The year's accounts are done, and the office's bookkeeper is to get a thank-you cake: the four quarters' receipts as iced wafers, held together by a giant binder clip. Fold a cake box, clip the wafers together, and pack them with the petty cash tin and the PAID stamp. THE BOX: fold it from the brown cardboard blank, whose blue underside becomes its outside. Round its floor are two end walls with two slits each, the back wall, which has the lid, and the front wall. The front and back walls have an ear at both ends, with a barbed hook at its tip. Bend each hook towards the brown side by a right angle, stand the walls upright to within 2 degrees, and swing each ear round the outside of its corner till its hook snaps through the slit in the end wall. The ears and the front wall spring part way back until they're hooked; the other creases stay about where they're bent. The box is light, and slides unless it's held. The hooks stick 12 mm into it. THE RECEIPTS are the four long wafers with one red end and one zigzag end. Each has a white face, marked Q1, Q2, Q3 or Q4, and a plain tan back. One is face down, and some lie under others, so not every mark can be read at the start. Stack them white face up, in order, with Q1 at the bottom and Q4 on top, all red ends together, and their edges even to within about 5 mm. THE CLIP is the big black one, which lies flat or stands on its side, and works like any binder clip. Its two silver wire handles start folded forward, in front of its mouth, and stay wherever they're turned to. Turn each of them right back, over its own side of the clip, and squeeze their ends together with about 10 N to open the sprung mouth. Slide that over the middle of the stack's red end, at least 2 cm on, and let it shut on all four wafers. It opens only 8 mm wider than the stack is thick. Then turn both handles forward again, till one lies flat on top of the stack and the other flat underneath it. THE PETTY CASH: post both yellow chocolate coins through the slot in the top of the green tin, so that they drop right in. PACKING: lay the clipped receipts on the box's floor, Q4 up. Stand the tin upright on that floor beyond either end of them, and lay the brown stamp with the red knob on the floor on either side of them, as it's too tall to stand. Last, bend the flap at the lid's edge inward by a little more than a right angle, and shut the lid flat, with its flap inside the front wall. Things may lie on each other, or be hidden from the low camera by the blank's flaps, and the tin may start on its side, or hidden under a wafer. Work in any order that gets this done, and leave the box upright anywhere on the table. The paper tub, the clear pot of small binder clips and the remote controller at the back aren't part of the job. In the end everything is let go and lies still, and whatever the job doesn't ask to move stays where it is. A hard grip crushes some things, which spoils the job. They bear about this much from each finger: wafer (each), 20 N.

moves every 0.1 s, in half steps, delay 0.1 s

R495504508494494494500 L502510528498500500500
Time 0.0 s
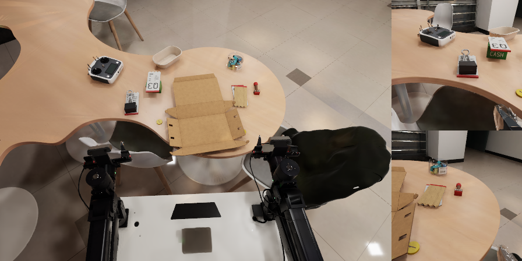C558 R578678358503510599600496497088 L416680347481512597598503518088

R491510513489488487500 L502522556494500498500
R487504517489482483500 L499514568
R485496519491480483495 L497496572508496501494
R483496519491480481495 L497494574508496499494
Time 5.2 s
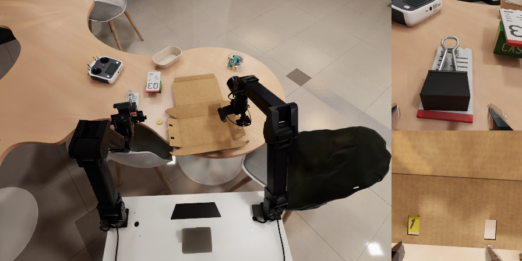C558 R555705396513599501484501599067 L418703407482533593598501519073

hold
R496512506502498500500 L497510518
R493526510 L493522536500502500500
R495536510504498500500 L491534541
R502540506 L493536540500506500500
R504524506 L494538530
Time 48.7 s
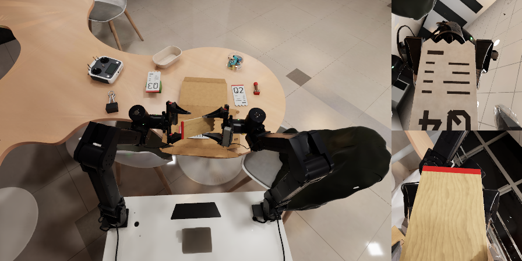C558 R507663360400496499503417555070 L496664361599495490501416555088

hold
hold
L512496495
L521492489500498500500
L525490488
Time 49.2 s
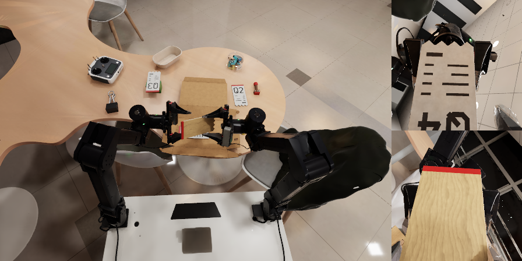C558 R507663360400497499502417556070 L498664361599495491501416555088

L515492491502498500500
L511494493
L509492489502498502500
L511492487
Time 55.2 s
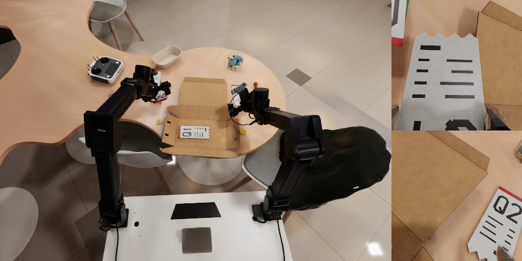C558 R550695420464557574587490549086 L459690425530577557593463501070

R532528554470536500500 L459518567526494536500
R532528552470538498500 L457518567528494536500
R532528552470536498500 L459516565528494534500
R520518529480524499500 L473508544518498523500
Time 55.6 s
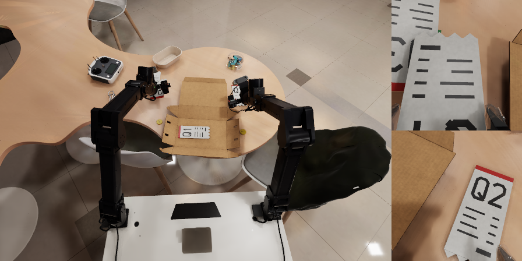C558 R556701431481571568595496530086 L451695437511571569599483501070

R520514526482522501500 L475506538517498521500
R520510531484522501500 L477502540517496521500
R522512532484522499500 L475506542517496521500
R517510517488516499500 L482504529511496515500
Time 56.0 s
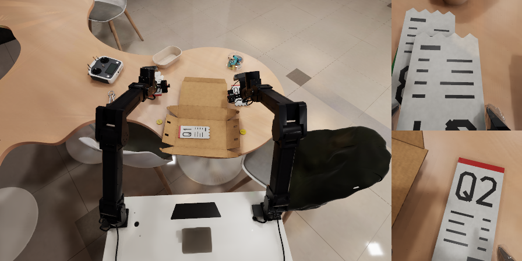C558 R558704436488578561598499519086 L448697443502566575600496502070

R515506515490514499500 L491498515507500509500
R515504519492514499500 L495492508506500504500
R515504519492514499500 L498494504
R513504515492512499500 L498496502
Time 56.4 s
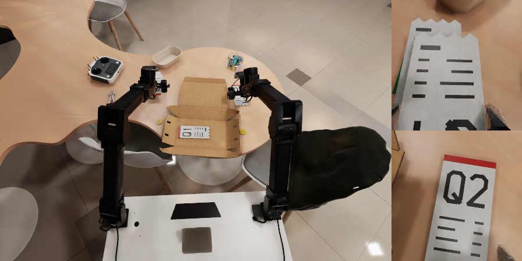C558 R560706439493582556599500512086 L447697445500564577600498502070

R511502513494510500500
R511500513494510498500 L496498502
R513502515494510498500
R511500511496510498500
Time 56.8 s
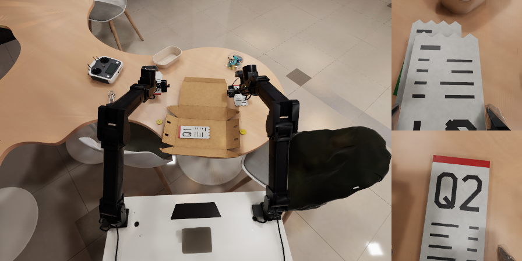C558 R561707441496585553600500507086 L447697445499563577600499502070

R508498505498506500500
R506494502
R504492504
R504494504
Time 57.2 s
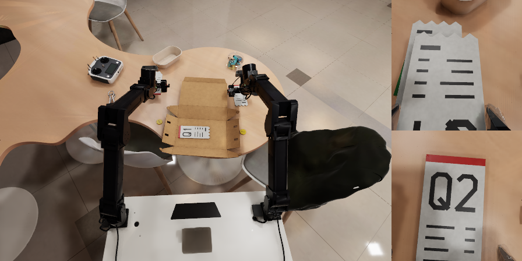C558 R562708441497586551600500505086 L447697445499563577600499502070

R504494504
R504494504
R502496504
hold
hold
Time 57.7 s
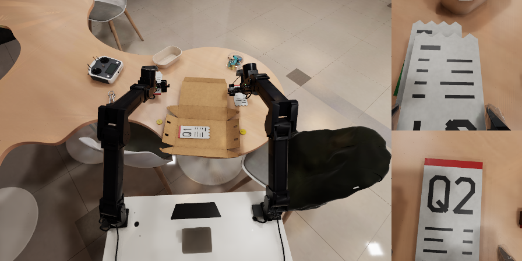C558 R562707442498585552600500505086 L447697445499563577600499502070

hold
R501512510 L495500512
R501524518 L490502523
R501534520 L488506529
R502534522 L486514527
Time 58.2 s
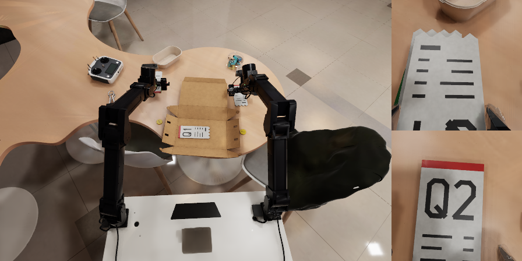C558 R562711444498586551600500504086 L445696449499562579600499502070

R501532518 L488514527498500500500
R501534512 L490512529
R500522506 L492518524
R498510502 L493524518
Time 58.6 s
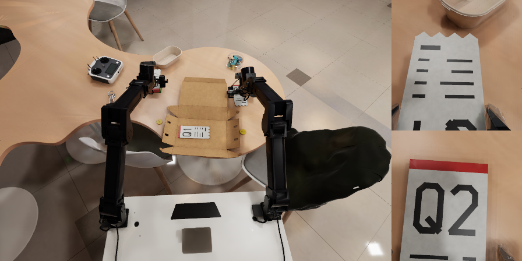C558 R563717446498586552600500504086 L443698455498562579600500503070

L497524510
L502520504
R500502500500500498494 L504510500
R500502500500500498494 L504506500
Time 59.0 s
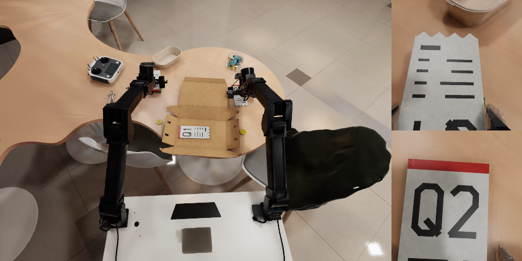C558 R563717446498585552600500504085 L442701456498562578600500503070

R500502500500500500488 L504504500
R500502500500500500488 L504504500
R498502500500500500488 L504504500
R498502498500500500488 L504504500
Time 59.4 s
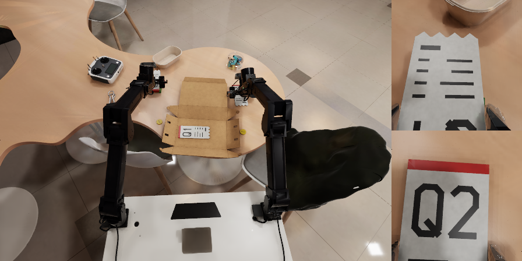C558 R563717446499585552600499503070 L442701456498562578600500503070

R498502498498500500488 L502504500
R498502498498500500494
R498502498498500500494
R498472498498498500494
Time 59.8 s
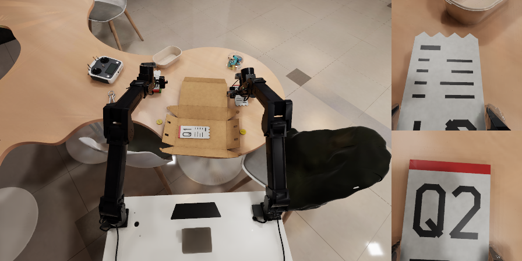C558 R563717446499585552600499503070 L443701456499563578600499502070

R498442496498498500504
R500442500
R494430498504484502500
R490416493504470502500
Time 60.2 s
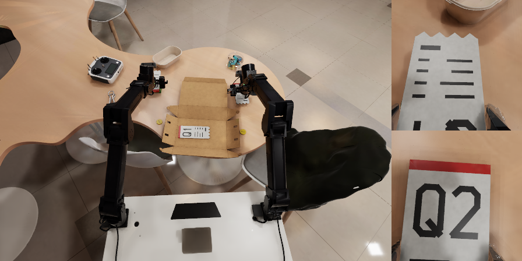C558 R563711445498587550600498506070 L443701456499563578600499502070

R490426495504474502500
R479438480506472500500 L500500500500500500519
R463454459504466500500 L500500500500500500519
R464460469504472500500 L500500500500500500513
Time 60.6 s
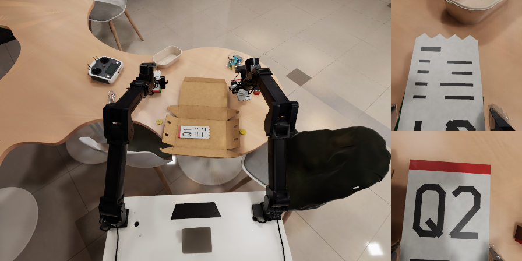C558 R560702441489587548597499524070 L443701456499563578600499502086

R456466471506470502500
R453482457504466500500
R462482465506472502500
R456478469508470503500
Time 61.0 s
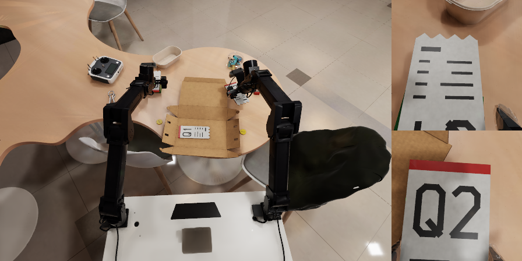C558 R552700433480587544591500541070 L443701456499563578600499502087

R451478462508466503500
R462482467506472502500
R454480465506470502500
R451482458506466502500
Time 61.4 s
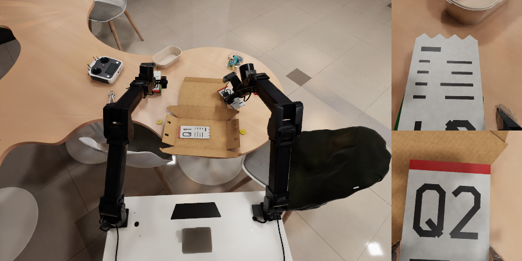C558 R545700425472587540583501556070 L443701456499563578600499502087

R462482467506472502500
R454482465506470504500 L500502500
R451484456506466504500 L500504500
R460482465506472504500 L500506500
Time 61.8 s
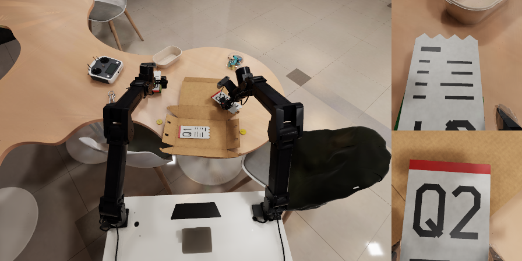C558 R538700417465587534571501571070 L443701456499562578600499502087

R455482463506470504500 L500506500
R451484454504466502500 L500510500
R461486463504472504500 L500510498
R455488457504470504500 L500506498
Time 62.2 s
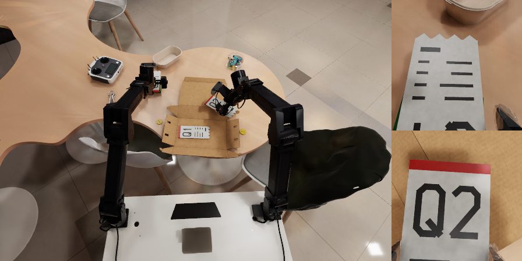C558 R529699409458587528556501583070 L443702456499562578600499502087

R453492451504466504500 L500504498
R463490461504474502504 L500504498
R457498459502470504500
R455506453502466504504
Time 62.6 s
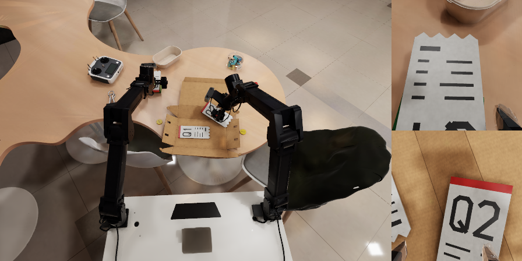C558 R523700402454586521542500591060 L443702456499562578600499502087

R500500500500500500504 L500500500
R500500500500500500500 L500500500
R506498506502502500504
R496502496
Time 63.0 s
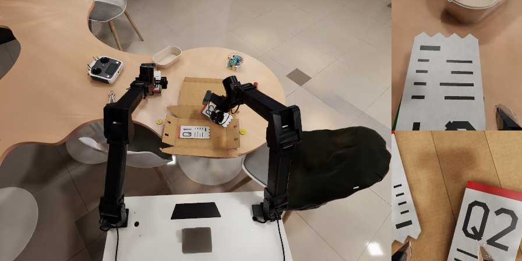C558 R521701400453587518538501593053 L443702456499562578600499502087

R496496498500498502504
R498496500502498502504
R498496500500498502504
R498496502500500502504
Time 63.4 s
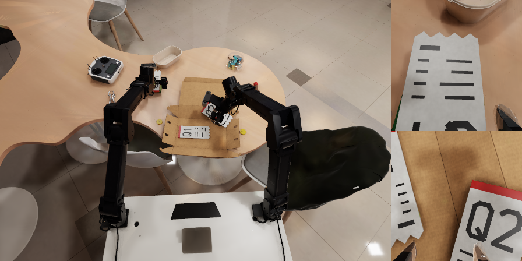C558 R521701400453587518537501593045 L443702456499563578600499502087

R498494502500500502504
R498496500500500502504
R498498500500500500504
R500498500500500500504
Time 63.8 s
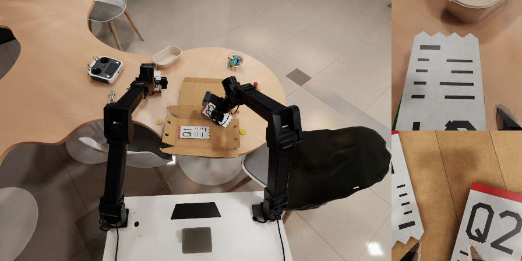C558 R521701400453586518537501593037 L443702456499563578600499502087

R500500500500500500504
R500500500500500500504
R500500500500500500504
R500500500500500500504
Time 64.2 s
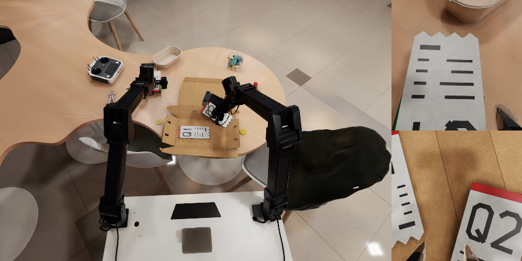C558 R521701400453586518537501593029 L443702456499563578600499502087

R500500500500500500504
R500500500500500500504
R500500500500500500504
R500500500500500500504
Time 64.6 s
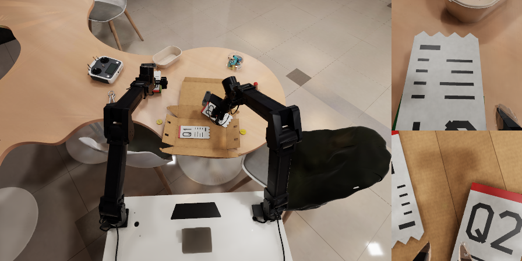C558 R521701400453586518537501593021 L443702456499563578600499502087

R500500500500500500504
R500500500500500500504
R500500500500500500504
R500500500500500500504
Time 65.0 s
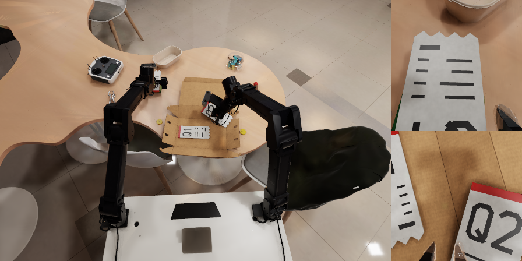C558 R521701400453586518537501593013 L443702456499563578600499502087

R500500500500500500504
R500500500500500500504
R500500500500500500504
R500500500500500500504
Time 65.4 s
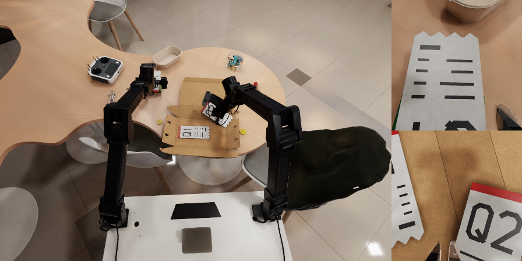C558 R521701400453586518537501593005 L443702456499563578600499502087

R500500500500500500504
R500500500500500500504
R500500500500500500504
hold
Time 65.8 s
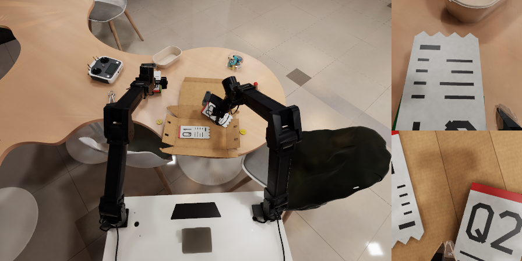C558 R521701400453586518537501593000 L443702456499563578600499502087

hold
R508500507508504501533 L500504500
R513500513516510503533 L500506500
R517498519524514504540 L500506500
R518494525528516504538
R518498527528516502540
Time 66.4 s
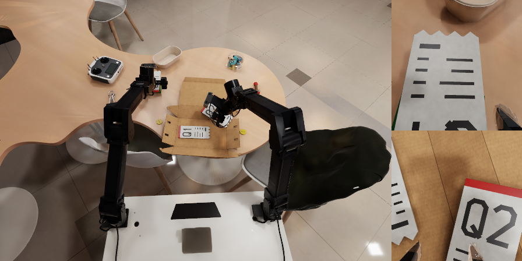C558 R523702401452583529542492591055 L443703456499563578600499502087

R516500527526516502527
R516504525526518504512
R516504523528518504500
R516504525528518504500
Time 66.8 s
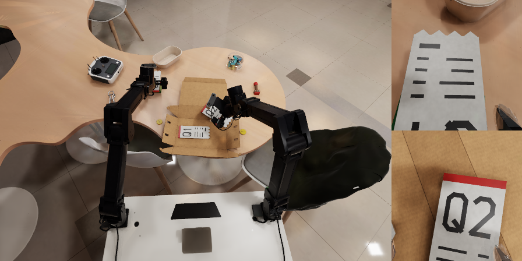C558 R526704404454577544550481585082 L443703456499563578600499502087

R516502527528518504500
R510506523520512503500
R507510521512506501500
R503514518506504500500
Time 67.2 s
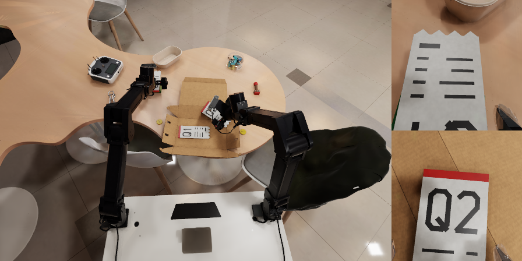C558 R527706407455570556555473579082 L443703456499563578600499502087

R503522512
R503518510
R503516510
R505516510
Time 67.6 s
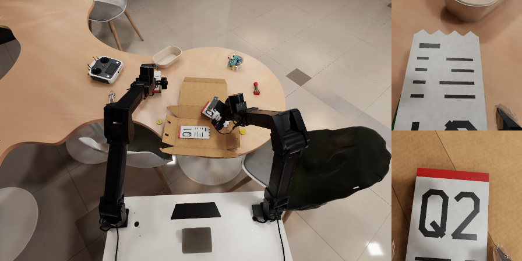C558 R527709408455570556555473579082 L443703456499563578600499502087

R505516510
R503512508
R502506506
R502502504
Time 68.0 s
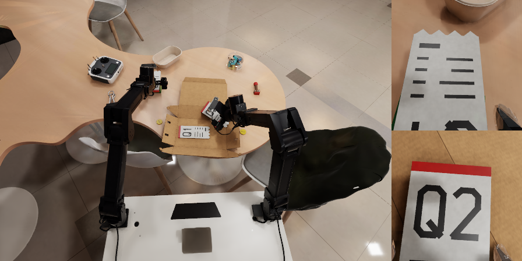C558 R527711409456570556556473578082 L443703456499563578600499502087

R504502504
R504502504
R504502502
R504502500
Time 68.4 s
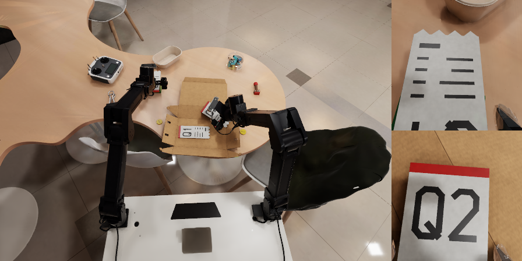C558 R527711409456569557556472578082 L443703456499563578600499502087

hold
hold
hold
hold
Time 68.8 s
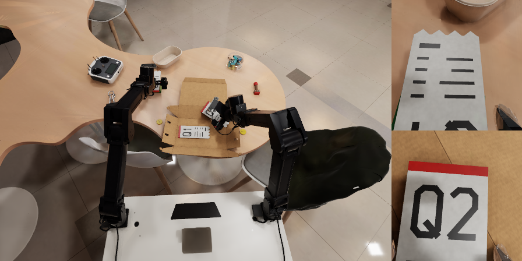C558 R528711409456570557556472578082 L443703456499563578600499502087

L500502500
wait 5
R500500500500500500494 L500502500500500500494
R498500500500500500494 L500502500500500500494
R500500500500500500488 L500500500500500500488
R500500500500500500488 L500500500500500500488
R500500500500500500488 L502500500500502500488
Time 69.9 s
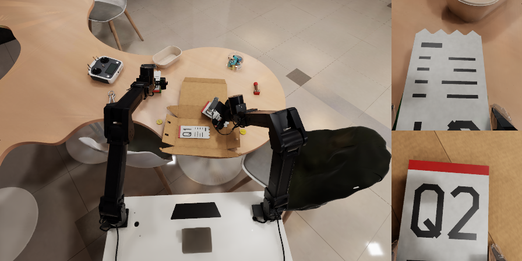C558 R528711409457570557556472578070 L442703456498563578600500503078

R500500500500500500488 L502500500500502500488
R498500500500500500494 L504500500500502500494
R500500500500500500494 L504500500500502500494
R500500500500500500494 L502500500500500500494
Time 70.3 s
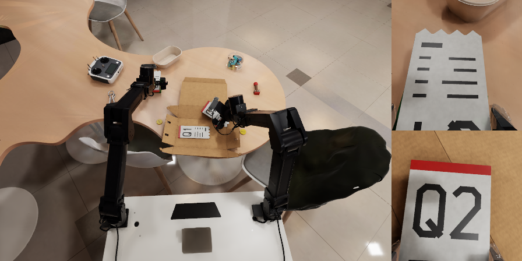C558 R528711409457570557556472578070 L442703456498563578600500503078

R500500500500500500504 L502500500500500500504
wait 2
R500488496 L500500500500500498514
R499474492 L500500500500500500511
R489472481 L500500500500500500508
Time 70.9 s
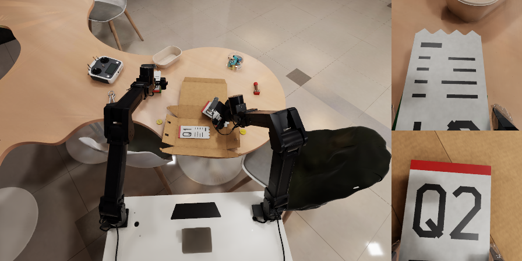C558 R528710408457570557556472578070 L443703456499563578600499502087

R478474476
R466488468494488500500
R464496465488478499500
R463498461482468499500
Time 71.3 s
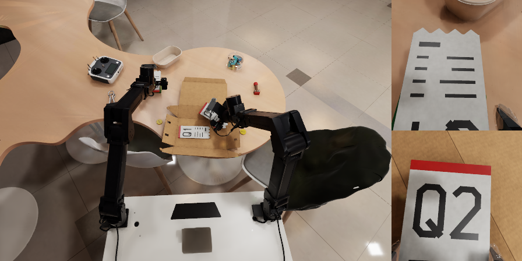C558 R524708403455573552552474581070 L443704456499563578600499502087

R459498459480462497500
R457504455480460497500 L500496500
R457510453478460496500 L502494500
R461508455480462497500 L502494500
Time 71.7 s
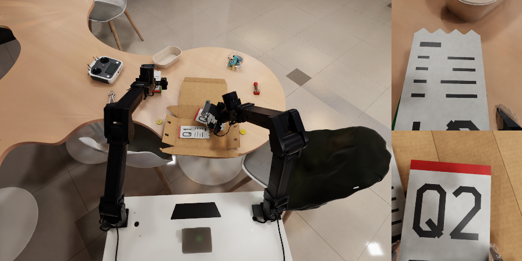C558 R517709397448579532532484593070 L443704456499563578600500502087

R467504462482466499500 L500494500
R472502466484472499500
R482500477490482501500
R483498479492484501500
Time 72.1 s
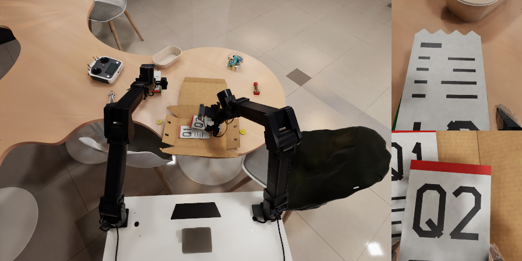C558 R513710391446582516517492598070 L443703456498563578600500502087

R483498483492486501500
R481498481492484501500
R481498481492484501500
R483498481492484501500
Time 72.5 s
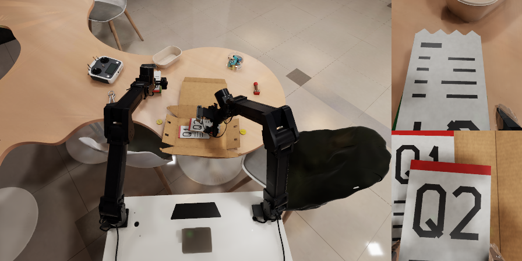C558 R511710389446584509510496599070 L443703456498563578600500502087

R481498481492486501500
R487498483494490504500
R491496487496494504500
R492494493496496504500
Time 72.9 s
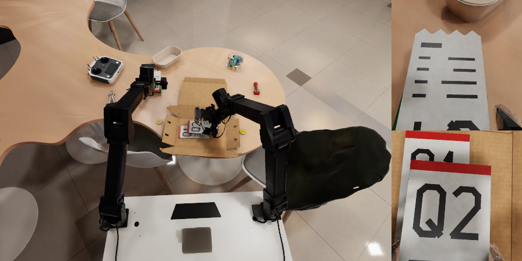C558 R509711388446584504505498600070 L443703456498563578600500502087

R494496494496496504500
R494496496
R494496496
R494496496
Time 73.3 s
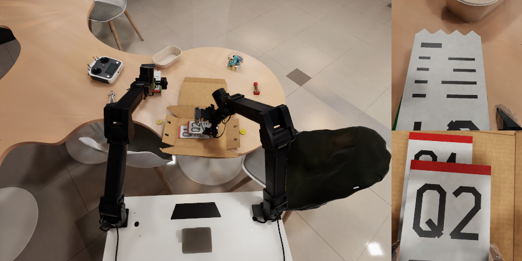C558 R509710387445584502504500600070 L443703456498563578600500502087

R496496498
hold
hold
hold
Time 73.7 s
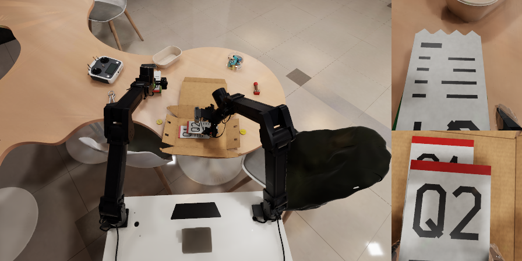C558 R509710387444583502503500600070 L443703456498563578600500502087

hold
R484502497 L502498500
R469504492 L502496500
R459506491502500500500
R460508495
R470514502
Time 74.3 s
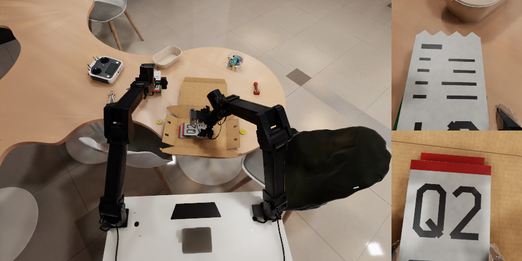C558 R502711384444583500501501600070 L443703456498563578600500502087

R476520502
R488520505
R496518506
R504514506
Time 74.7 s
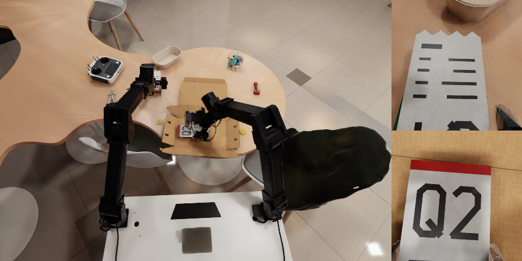C558 R498713384443582501501500600070 L443703456498563578600500502087

R506510506
R504506506
R504504506
R506504506502502498518
